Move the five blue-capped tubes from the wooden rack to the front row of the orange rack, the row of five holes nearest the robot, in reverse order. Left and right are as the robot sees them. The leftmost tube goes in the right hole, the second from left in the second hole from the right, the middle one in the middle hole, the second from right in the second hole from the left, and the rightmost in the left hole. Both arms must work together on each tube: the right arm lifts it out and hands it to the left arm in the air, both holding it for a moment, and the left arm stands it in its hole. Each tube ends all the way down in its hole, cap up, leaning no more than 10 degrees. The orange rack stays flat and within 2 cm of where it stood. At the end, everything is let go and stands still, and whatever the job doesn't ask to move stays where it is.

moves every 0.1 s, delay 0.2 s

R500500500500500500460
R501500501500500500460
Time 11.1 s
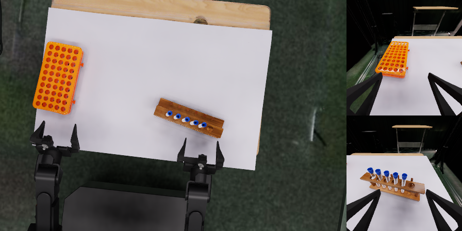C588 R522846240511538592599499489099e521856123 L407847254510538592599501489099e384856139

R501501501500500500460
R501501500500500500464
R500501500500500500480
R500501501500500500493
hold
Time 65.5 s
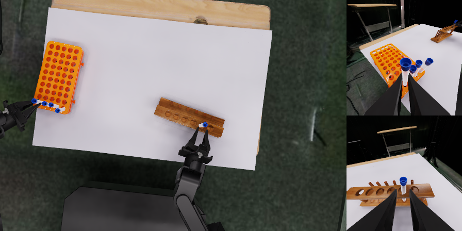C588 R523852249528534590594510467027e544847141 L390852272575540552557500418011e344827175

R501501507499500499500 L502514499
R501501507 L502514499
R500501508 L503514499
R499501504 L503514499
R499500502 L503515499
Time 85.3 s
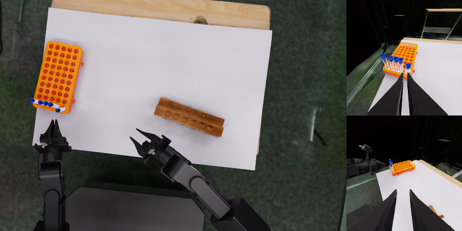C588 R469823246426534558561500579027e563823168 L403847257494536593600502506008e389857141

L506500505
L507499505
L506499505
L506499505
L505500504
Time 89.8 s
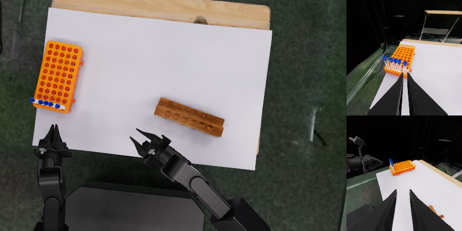C588 R469823246426534558561500579027e563823168 L405839252494537593600500506012e388856141

hold
hold
hold
hold
hold
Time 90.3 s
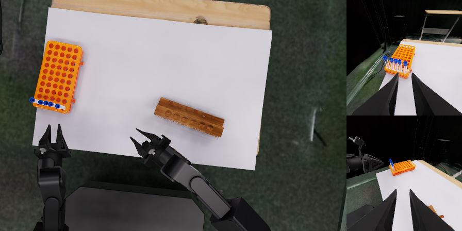C588 R469823246426534558561500579027e563823168 L405839252494537593600500506027e388856141

hold
hold
hold
hold
hold
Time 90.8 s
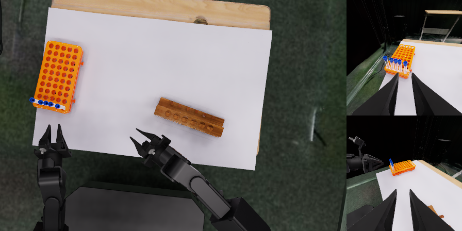C588 R469823246426534558561500579027e563823168 L405839252494537593600500506027e388856141

hold
hold
hold
hold
hold
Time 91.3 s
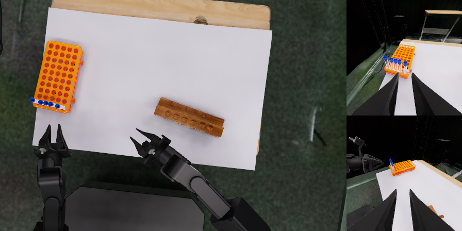C588 R469823246426534558561500579027e563823168 L405839252494537593600500506027e388856141

done
